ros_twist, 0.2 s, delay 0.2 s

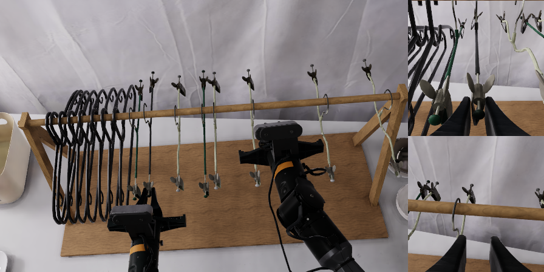R 500 -45 369, 93 19 -30, 20 -98 1, 21. L 383 220 268, 98 13 -15, 13 -99 -1, 12. Camera 10 -1 1075, 55 12 -83, 10 -99 -8

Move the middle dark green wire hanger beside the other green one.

right_twist: {linear: {x: -0.010, y: 0.138, z: -0.019}, angular: {x: 0.04, y: -0.15, z: -0.04}}
right_gripper: {position: 0.022}
left_twist: {linear: {x: 0.010, y: 0.003, z: -0.031}, angular: {x: 0.00, y: 0.00, z: 0.00}}
left_gripper: {position: 0.000}
